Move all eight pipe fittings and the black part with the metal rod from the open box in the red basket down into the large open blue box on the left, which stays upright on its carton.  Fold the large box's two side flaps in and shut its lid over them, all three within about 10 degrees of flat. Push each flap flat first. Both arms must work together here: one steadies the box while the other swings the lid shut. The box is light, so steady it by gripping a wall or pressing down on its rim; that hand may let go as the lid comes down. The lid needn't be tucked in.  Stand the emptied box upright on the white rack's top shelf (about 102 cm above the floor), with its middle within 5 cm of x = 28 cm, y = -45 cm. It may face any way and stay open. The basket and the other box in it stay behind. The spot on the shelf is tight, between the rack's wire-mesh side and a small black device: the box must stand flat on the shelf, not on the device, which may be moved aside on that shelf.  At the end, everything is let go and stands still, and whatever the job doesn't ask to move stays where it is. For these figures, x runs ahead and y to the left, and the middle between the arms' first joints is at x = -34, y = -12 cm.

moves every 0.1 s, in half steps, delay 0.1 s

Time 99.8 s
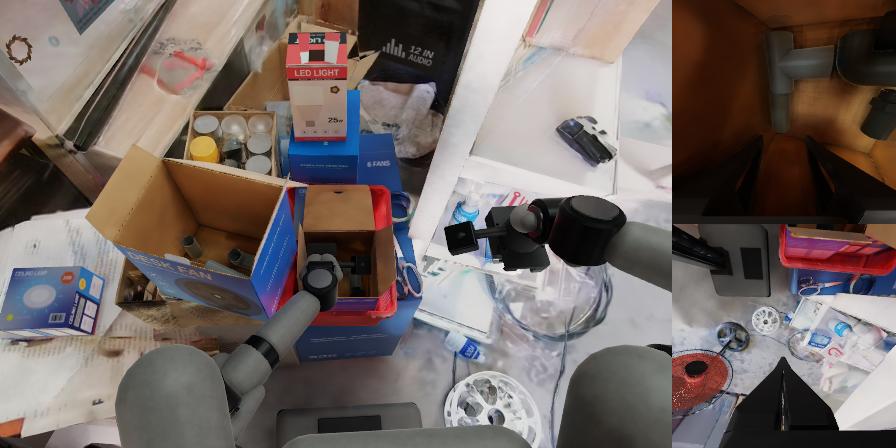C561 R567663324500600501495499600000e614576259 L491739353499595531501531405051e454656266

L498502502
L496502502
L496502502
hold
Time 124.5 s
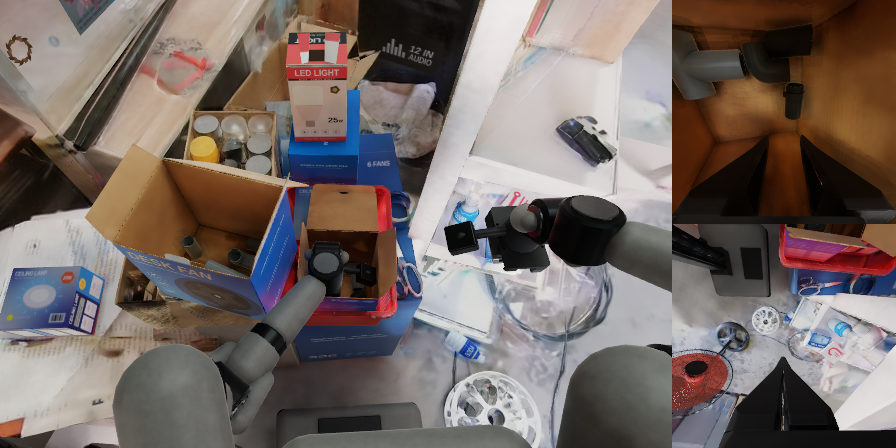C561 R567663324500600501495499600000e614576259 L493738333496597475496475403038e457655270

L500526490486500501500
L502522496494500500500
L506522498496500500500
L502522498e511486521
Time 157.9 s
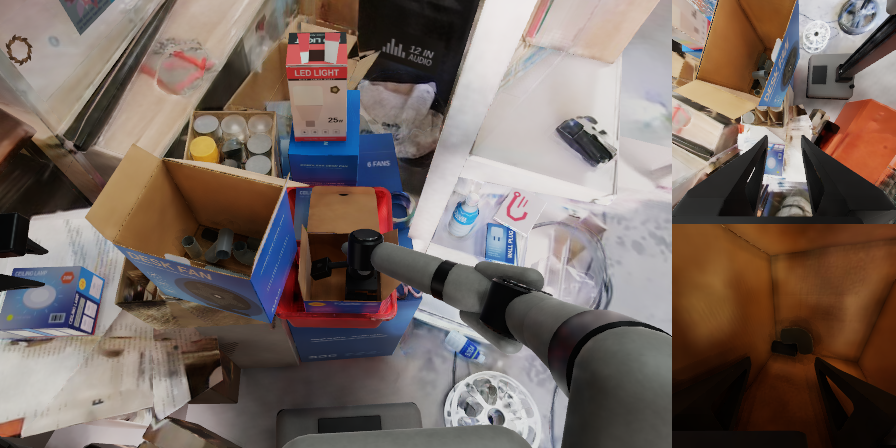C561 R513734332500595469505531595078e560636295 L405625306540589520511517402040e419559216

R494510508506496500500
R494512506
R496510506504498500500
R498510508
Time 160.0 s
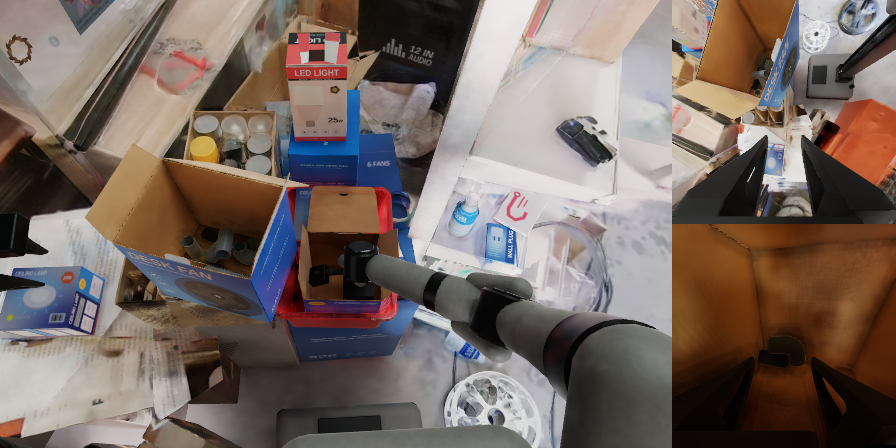C561 R512741334502598480503520598070e557639292 L405625306540589520511517402040e419559216

R500518498
R498518498
R494516500
R496516500
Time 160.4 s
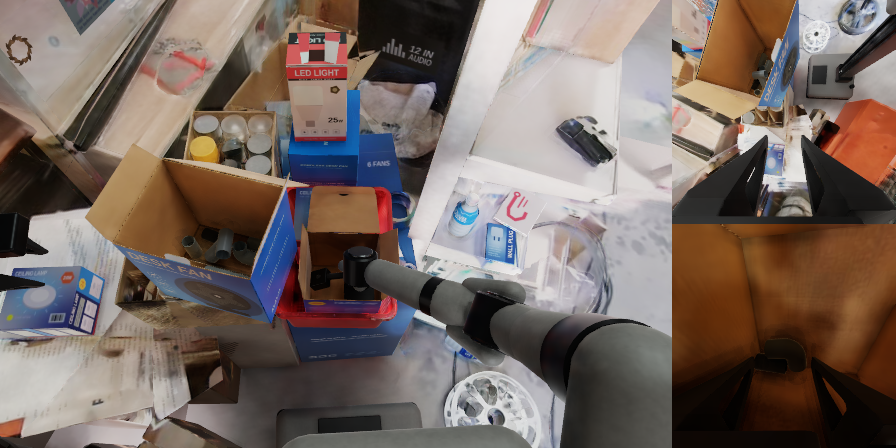C561 R513745334503598481504519598070e555641292 L405625306540589520511517402040e419559216

R496514498
R496510498
R496508500
R498510502
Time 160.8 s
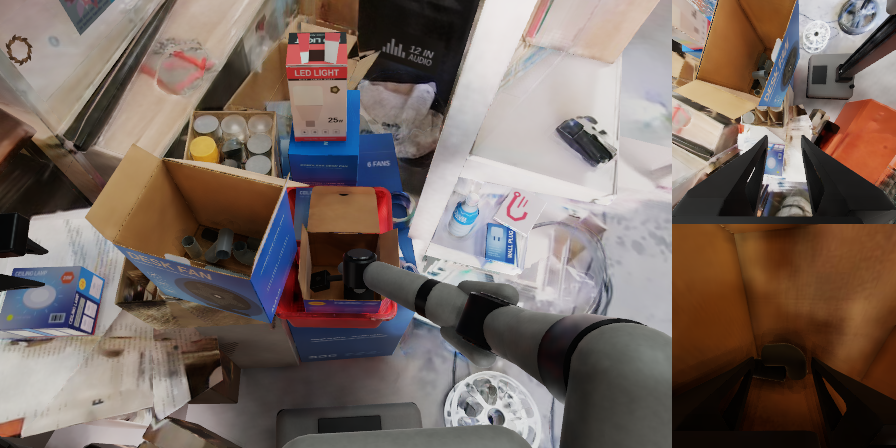C561 R513748334503598481504519598070e553642291 L405625306540589520511517402040e419559216

R500510502
R498506500
R498502500500500500492
R500502502500500500492
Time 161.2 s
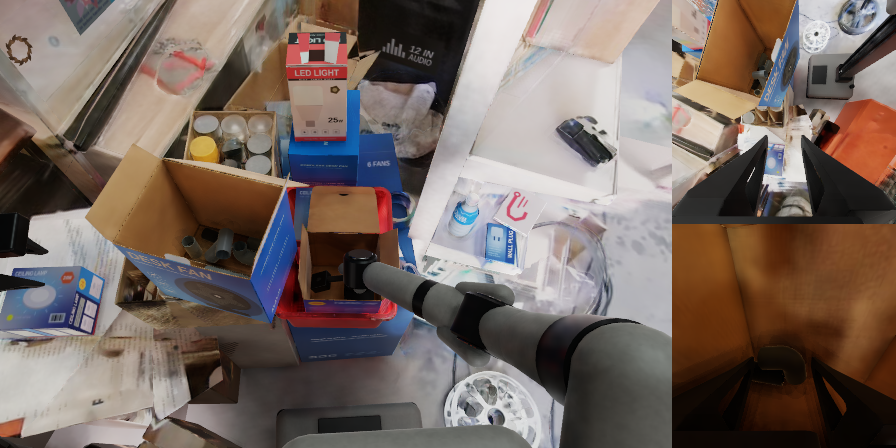C561 R513749334503598481504519598068e551642291 L405625306540589520511517402040e419559216

R500502502500500500485
R500500500500500500485
R498498500500500500485
R498500498500500500485
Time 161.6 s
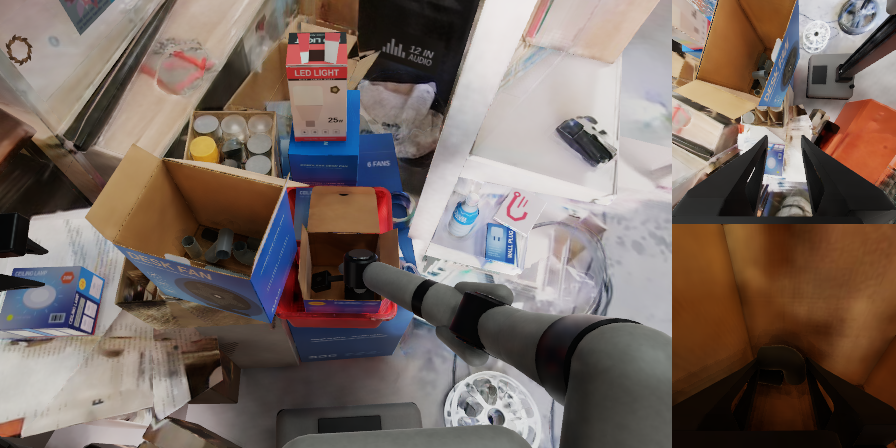C561 R514749334503598481504519598055e551642292 L405625306540589520511517402040e419559216

R498500500500500500492
R498500500500500500492
R504484504502500498492
R512470509
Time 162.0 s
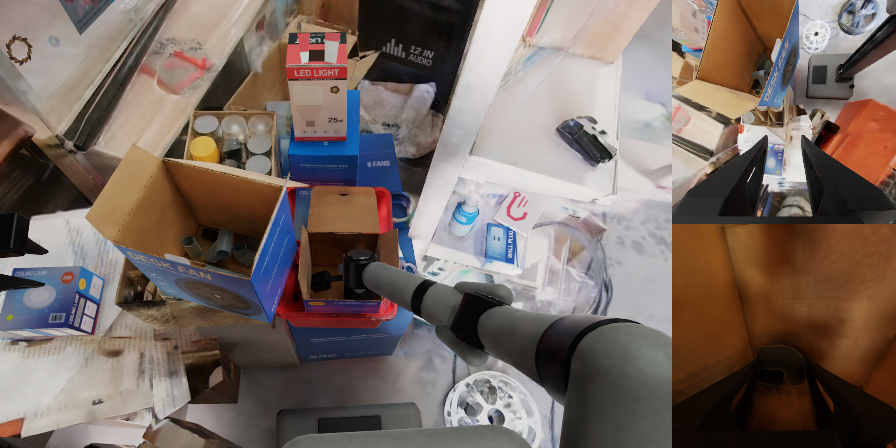C561 R513749335503598482504518598055e552641292 L405625306540589520511517402040e419559216

R512452509502500498490
R518444505
R512440501500502500490
R508438500500502502490
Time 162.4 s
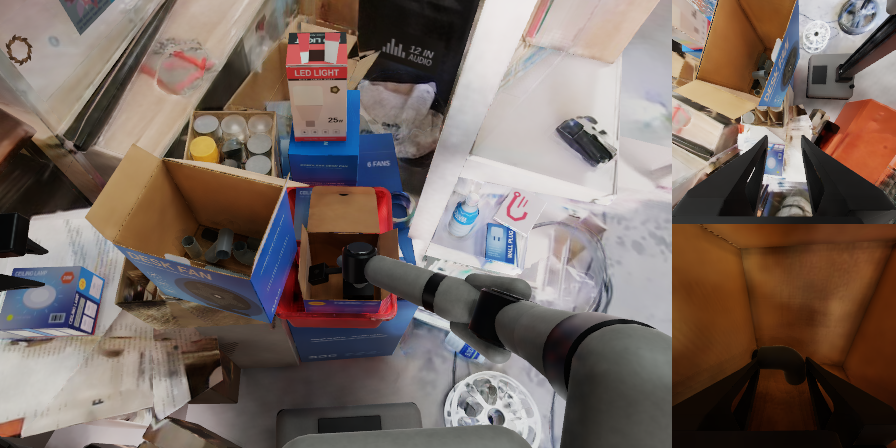C561 R512739337502599485503515599055e558639293 L405625306540589520511517402040e419559216

R510438500500502502490
R510436500
R508428502500502500490
R508422502
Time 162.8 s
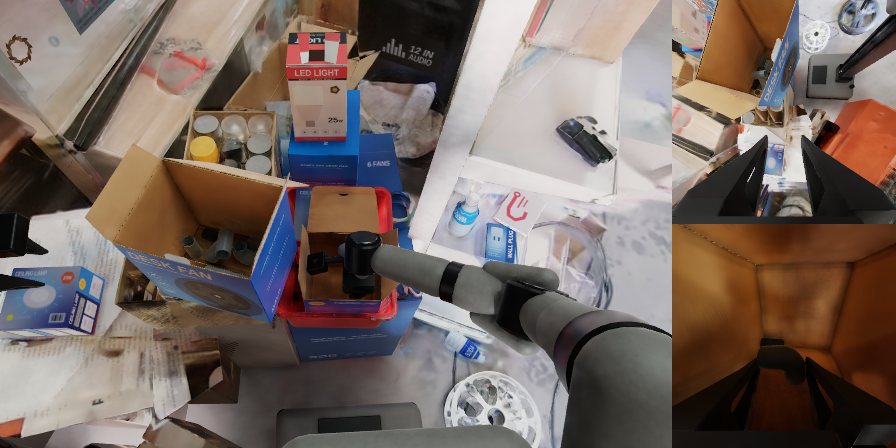C561 R511726337500599487503513599055e566634294 L405625306540589520511517402040e419559216

R512418503498500498490
R516416503
R516406503498500496490
R516400501
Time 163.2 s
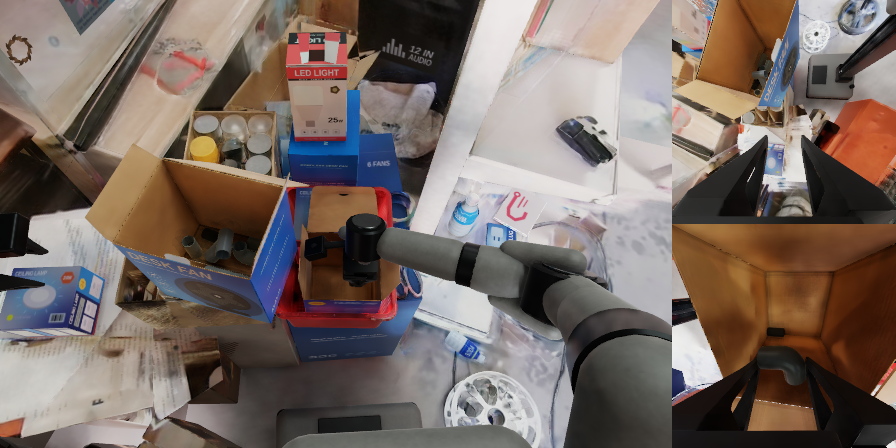C561 R512709339500599488502512599054e571625297 L405625306540589520511517402040e419559216

R512390497
R510386494500502498490
R506384492
R507384488502504500490
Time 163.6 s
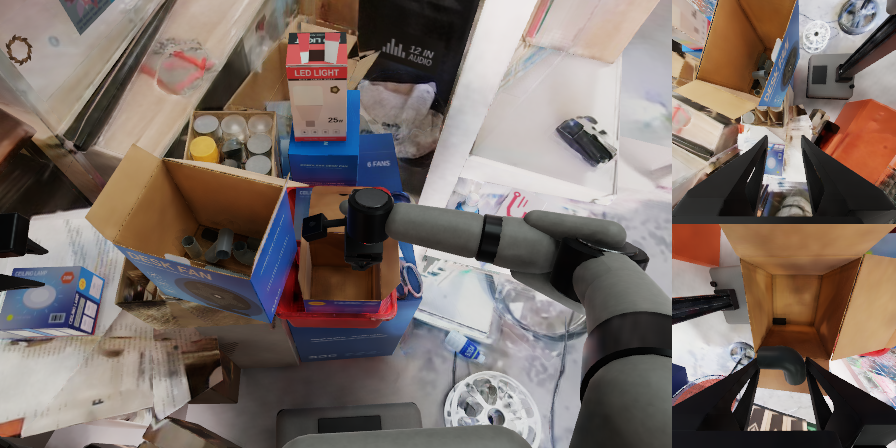C561 R512687338500599489502511599054e576612300 L405625306540589520511517402040e419559216

R505384484504504502490
R501384484502506502490
R496380490504506502490
R492374494508506504490
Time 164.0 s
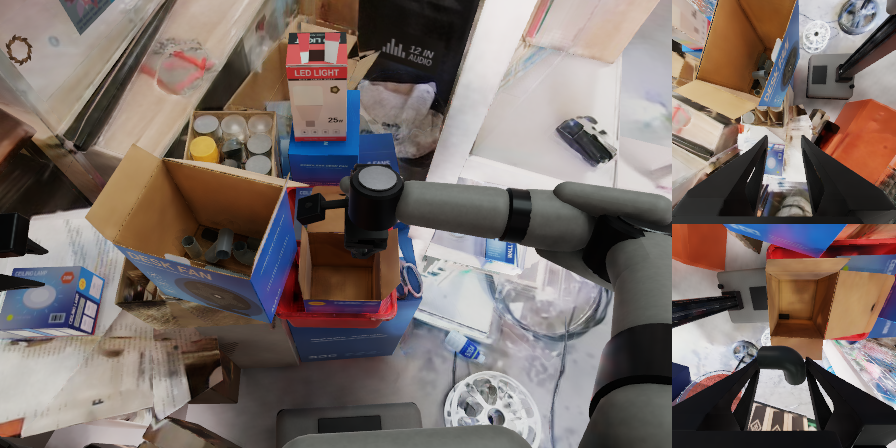C561 R511664335499600492503508600054e579598301 L405625306540589520511517402040e419559216

R484376489508506504490
R481380487506508504490e490410496
R469382485506506504490
R462378492512504505490
